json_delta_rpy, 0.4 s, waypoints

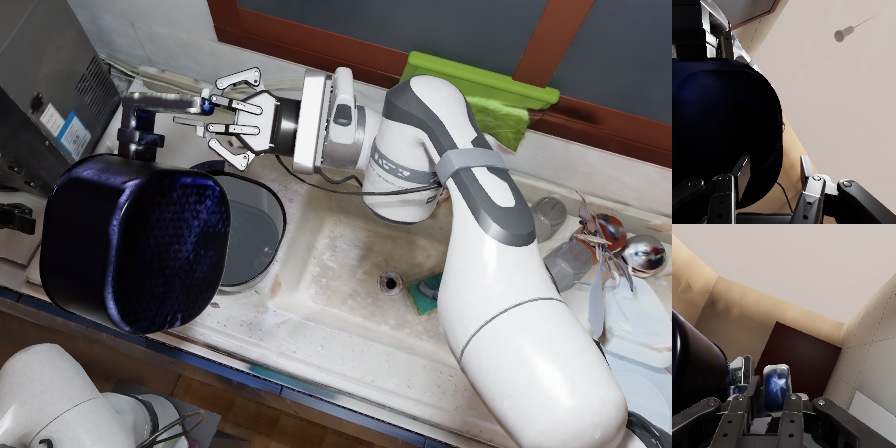R 406 248 582, -25 94 22, 91 14 40, 25. L 206 425 521, -8 -92 39, -50 37 78, 51. Camera 87 -59 1193, 35 12 -93, 32 -95 0

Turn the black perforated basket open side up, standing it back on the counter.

{"right": {"position": {"x": 0.9, "y": 0.8, "z": 3.6}, "rotation": {"roll": 0.4, "pitch": -0.1, "yaw": 0.1}, "grip": 0.00}, "left": {"position": {"x": -6.6, "y": -59.8, "z": 37.2}, "rotation": {"roll": 3.1, "pitch": 0.6, "yaw": 1.0}}}
